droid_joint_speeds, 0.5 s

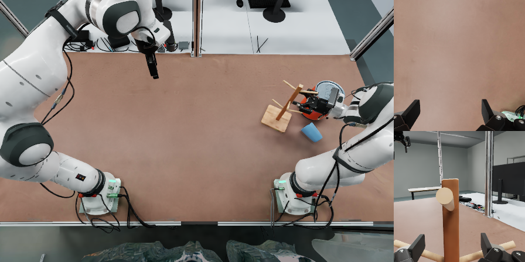R joints -2 6 -38 -149 80 86 -153, 434 -526 262, 48 88 -7, 88 -48 -1, 81. L joints -22 -6 -19 -91 -3 85 38, 379 182 518, -2 -3 -100, -98 -20 2, 88. Camera -188 19 1151, 42 -1 -91, 0 -100 1

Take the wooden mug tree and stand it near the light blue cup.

[-0.14, -0.02, -0.16, 0.09, -0.25, -0.16, 0.06, 0.00, 0.00, 0.00, 0.00, 0.00, 0.00, 0.00, 0.00, 0.00]
